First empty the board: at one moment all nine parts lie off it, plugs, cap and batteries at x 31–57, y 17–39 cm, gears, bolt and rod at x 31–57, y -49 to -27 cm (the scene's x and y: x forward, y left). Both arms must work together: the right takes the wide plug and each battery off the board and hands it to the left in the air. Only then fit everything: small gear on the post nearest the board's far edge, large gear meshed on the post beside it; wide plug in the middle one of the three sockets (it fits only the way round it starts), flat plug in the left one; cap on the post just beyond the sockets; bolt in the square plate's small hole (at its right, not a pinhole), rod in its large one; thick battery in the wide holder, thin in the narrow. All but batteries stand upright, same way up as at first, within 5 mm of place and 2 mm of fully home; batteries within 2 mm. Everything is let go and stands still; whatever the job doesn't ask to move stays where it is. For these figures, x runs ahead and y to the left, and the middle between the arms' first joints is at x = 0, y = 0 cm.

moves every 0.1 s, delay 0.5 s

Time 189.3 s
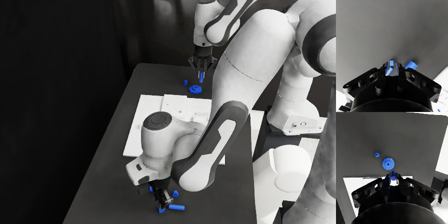C540 R539696544502600498599498486015e613555505 L491709388500600501456499590027e570562381

R497497466502499502490
R497498465502499502490
R497498459502499502490
R497498468502499502490
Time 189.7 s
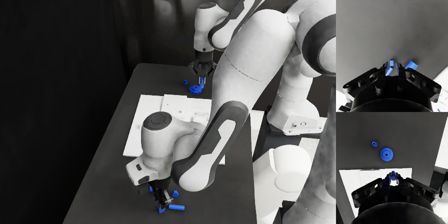C540 R538696532503600498599497486015e616555503 L491709388500600501456499590027e570562381

R496498465
R496498463
R495498457
R496499466
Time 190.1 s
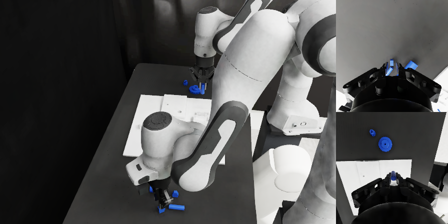C540 R538696521503600498599497486015e619554502 L491709388500600501456499590027e570562381

R495499463
R495499461
R495499455
R495499464
